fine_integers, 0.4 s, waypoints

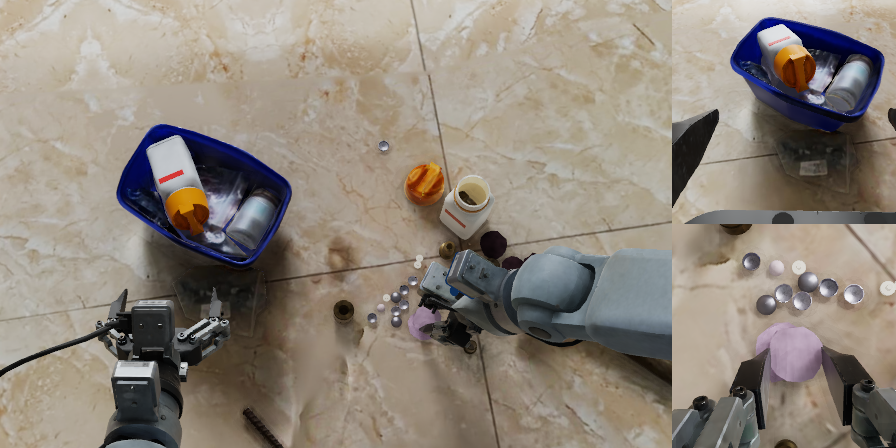R 381 -104 17, 16 37 -92, 84 -54 -7, 34. L 423 213 213, 80 -12 -59, -14 -99 1, 101. Camera 104 67 1436, 29 -5 -96, -15 -99 0
38068,-10406,1679,-25115,-13451,-4660,3412,42286,21277,21282,27354,-1934,13845,10140

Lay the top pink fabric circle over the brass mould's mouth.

38239,-10546,2739,-25109,-13455,-4695,2806,42286,21277,21282,27354,-1934,13845,10140
